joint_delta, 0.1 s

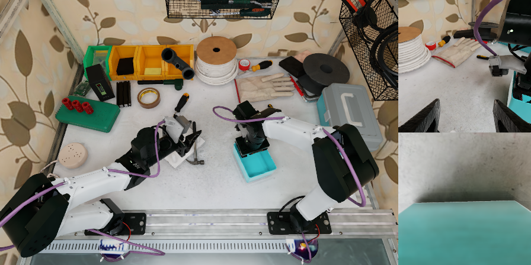R joints 31 95 56 -47 2 12, 253 -160 29, 8 3 -100, 31 -95 0, 50. L joints -42 71 23 36 8 1, 270 36 178, 64 -74 -20, -75 -66 0, 47. Camera -114 -4 840, 49 3 -87, 0 -100 -4

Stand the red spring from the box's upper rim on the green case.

R501497505489505506491 L501495501501502499501
